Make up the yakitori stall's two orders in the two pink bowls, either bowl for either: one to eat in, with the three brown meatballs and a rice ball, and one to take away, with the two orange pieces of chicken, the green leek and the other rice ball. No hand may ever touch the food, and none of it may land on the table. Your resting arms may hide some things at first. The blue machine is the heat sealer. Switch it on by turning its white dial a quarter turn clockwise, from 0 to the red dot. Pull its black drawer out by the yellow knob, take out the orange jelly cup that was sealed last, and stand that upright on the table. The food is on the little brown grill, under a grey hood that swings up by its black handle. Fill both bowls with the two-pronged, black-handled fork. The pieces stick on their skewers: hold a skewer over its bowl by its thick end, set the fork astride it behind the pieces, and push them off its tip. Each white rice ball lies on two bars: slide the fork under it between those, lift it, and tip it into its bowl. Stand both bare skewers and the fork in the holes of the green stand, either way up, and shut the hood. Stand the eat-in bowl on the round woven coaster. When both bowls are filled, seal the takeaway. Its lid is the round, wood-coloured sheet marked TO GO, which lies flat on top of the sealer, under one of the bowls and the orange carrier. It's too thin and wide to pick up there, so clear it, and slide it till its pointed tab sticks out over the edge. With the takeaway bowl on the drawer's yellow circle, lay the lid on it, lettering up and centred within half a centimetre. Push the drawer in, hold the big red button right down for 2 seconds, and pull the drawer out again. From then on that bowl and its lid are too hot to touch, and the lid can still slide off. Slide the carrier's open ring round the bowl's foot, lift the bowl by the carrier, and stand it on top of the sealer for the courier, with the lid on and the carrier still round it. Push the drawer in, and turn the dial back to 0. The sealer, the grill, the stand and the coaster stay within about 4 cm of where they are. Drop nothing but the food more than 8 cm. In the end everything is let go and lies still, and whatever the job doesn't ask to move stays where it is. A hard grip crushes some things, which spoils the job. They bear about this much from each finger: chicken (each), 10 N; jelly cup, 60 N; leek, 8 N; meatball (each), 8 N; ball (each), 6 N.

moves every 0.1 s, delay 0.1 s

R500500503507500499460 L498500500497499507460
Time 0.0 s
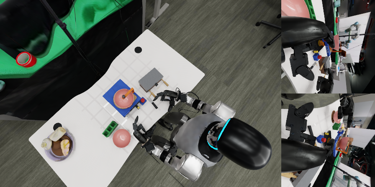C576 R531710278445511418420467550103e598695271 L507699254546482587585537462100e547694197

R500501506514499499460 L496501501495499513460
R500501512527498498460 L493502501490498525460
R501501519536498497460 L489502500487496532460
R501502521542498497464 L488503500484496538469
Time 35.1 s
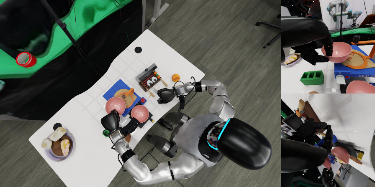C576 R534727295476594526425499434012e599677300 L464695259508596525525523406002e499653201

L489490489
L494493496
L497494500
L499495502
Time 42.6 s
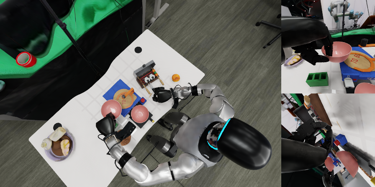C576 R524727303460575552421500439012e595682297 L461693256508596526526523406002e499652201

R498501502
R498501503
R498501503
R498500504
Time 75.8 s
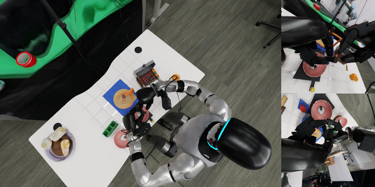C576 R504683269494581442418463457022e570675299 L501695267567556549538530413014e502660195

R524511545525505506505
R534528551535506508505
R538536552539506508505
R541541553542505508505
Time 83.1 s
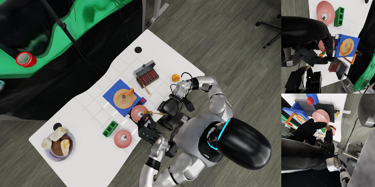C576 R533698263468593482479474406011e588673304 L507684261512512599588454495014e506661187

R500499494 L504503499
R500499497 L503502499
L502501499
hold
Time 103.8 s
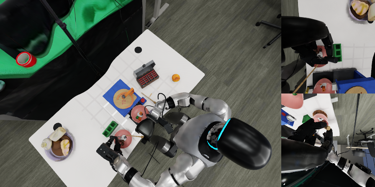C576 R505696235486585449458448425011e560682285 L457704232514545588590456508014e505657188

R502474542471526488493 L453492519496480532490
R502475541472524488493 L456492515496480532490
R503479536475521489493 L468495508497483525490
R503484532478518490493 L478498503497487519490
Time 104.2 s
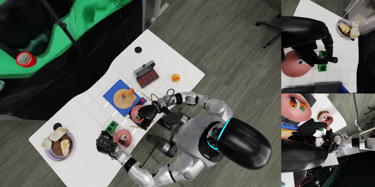C576 R506688248479565427432437463011e571687287 L444704239480548585595489529014e503663195

R503489524485513493493 L487497499499493511490
R502493519490510495493 L493497499499497506490
R502498511495505497493 L496497499500499503490
R502502507499503497493 L498498500
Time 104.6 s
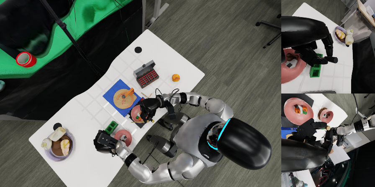C576 R506683254472554420425436483011e576689287 L441704239470547583594497535014e503665197

R502504504 L499498501
R502505503 L499498501
R502505502
R503505502
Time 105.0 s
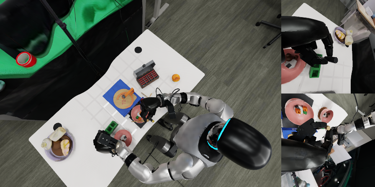C576 R506683254472554421424437484011e576689287 L441703239470547583594498535014e503665198

R502504501
R501503500
R501502500
hold
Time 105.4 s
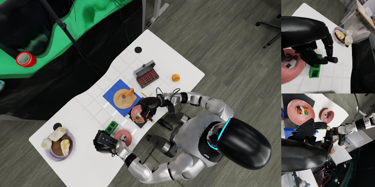C576 R506684255472555421423438484011e577689287 L441703239470547583594498535014e503665198

hold
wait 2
L501506499
L501512498
L501516497
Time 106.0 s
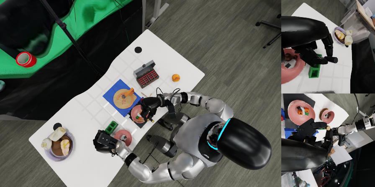C576 R506684255473555421423438483011e577689287 L441704239470546584594499535014e504666199

L501520495
L501522495
L501523494
L502524493
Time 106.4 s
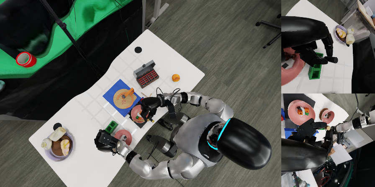C576 R506684255473555421423438483011e577689287 L441710239469545584594498535014e505670202

L502524494
L501516494
L501509495
L501503498498501500522
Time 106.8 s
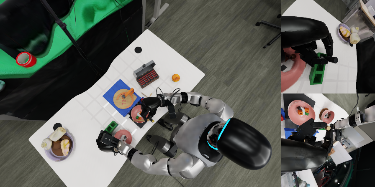C576 R506684255473555421423438483011e577689287 L441716238469546583593498536014e506673206

L502503500498501500522
L502503500499501500516
L502503500499501500511
L501502500499501500508
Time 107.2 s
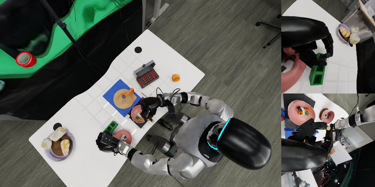C576 R506684255473555421423438483011e577689287 L441716238469546583594499535024e506673206

L501502499499501499507
L501501499500500499506
L500500500500500500505
L500500499500500500505
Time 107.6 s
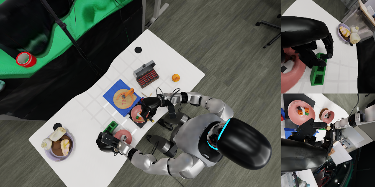C576 R506684255473555421423438483011e577689287 L441716238470547583594499535026e506673206

hold
hold
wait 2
L502495490
L504490481
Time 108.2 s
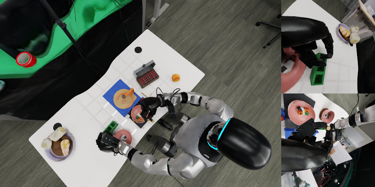C576 R506684255473555421423438483011e577689287 L441716236469547583594500535027e506672203

L509486479500502500508
L514485485502505499508
L521481492500516501507
L525476498499525503506
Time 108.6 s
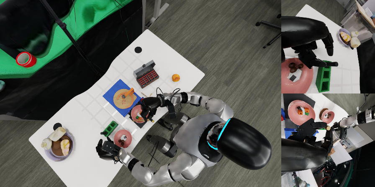C576 R506684255473555421423438483011e577689287 L445711226474550583595501530029e507667191

L533472509497536505505
L538472515496541506505
L542472522495543506505
L544472526495543506505
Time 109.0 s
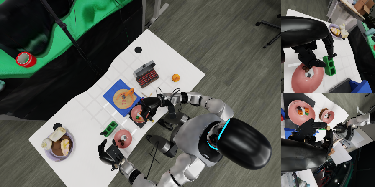C576 R506684255473555421423438483011e577689287 L457701229509554584598508484030e508658182

L545472529494543506500
L545470530495543507500
L546471531494543508500
L547472531494543508500
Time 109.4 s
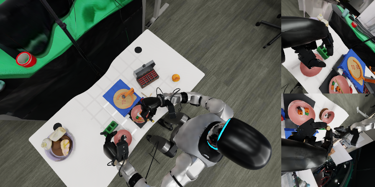C576 R506684255473555421423438483011e577689287 L471693238541561568581511442031e508651181

L548474531493542508500
L547475529493541508500
L542480525494536508500
L537485522495531507500
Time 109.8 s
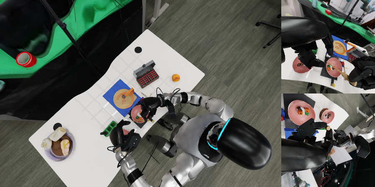C576 R506684255473555421423438483011e577689287 L487684248562571535540510409031e506648184

L528489516497522505500
L520491513498516504500e495507509
L511494508500508502500e498506505
L503492506502503502500
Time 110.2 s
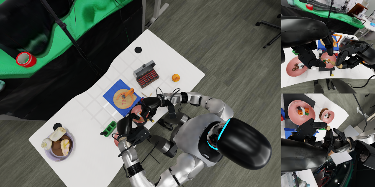C576 R506684255473555421423438483011e577689287 L498683253565575512513504401031e504649187

L499492503503501501500
L499493503
L499493504503500501500
L499493504
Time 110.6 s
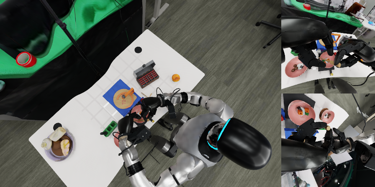C576 R506684255473555421423438483011e577689287 L498682253565575512512505401031e504649188

L499495503
L500497502
L501498502
hold
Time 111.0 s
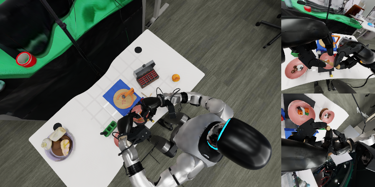C576 R506684255473555421423438483011e577689287 L498681254564576513512506401031e504650188

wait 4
L505506501501499500500
L509512502502498501500
L512517502
L512518501
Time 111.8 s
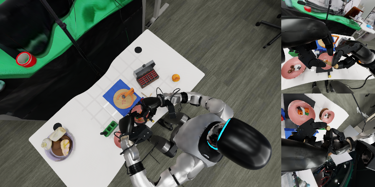C576 R506684255473555421423438483011e577689287 L500683255564575517514510401031e504650187

L511516501
L510515500
L506510499499500501468
L503507499499500501468
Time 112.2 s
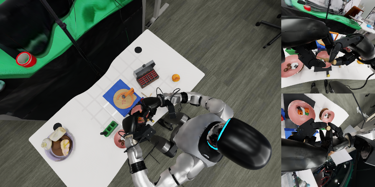C576 R506684255473555421423438483011e577689287 L503687256563576517515510402023e504652187

L501504498499501501479
L501503499499501500492
L501503499499501500492
L501503499499500500492
L501502499
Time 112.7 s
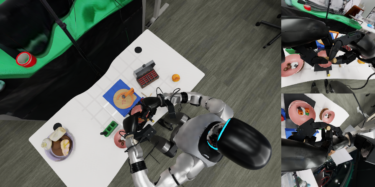C576 R506684255473556421423439484011e577689287 L504688255563576517515509402011e504652187

hold
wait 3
R499499499500499501523
R499499499500499501523
R500499500500500501516
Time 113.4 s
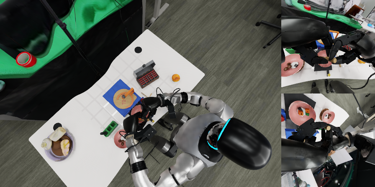C576 R507684255473556421423438483014e577689287 L504688255563576516515509401011e504652187

R499501502499501499512
R499501501499501499509
R500501501499501499507
R500501501500501499506
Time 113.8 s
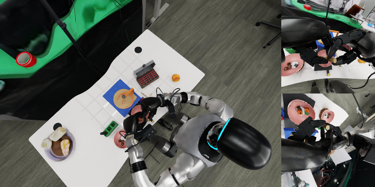C576 R506684255473555421424438483023e577689287 L504688255563576516515509401011e504652187

R500501501500500500506
R500500500500500500506
R500500500500500500505
R500499501500500500505
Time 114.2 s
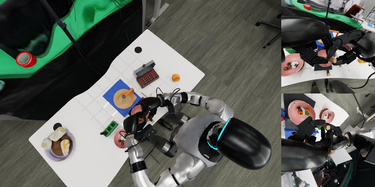C576 R506685255473555421423438483024e577689287 L504688255563576516515509401011e504652187

R503493509500500500505
R506487518500500500505
R508485527501502500505
R509487533502505499505
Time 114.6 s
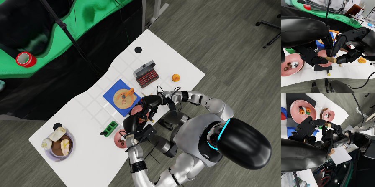C576 R508682259473555421423439483024e579688290 L504688255563576516515509401011e504652187

R512494547506513496505 L487499500501493497492
R515501559509520493505 L476498500501485495492
R517507568511526491505 L456496501504472490492
R516507571511527491505 L443495502506463487492
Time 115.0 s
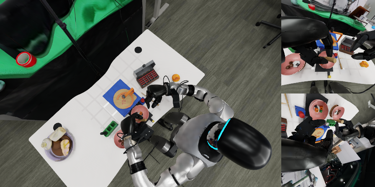C576 R513682278463564433416446494024e586685295 L497688255564572526529509405011e504653187

R515508565511525492505 L432495501508457484492
R513507559511523493505 L431495501509456484492
R510506545509518495505 L431497500510456484492
R508504536507514496505 L432499499510456485492
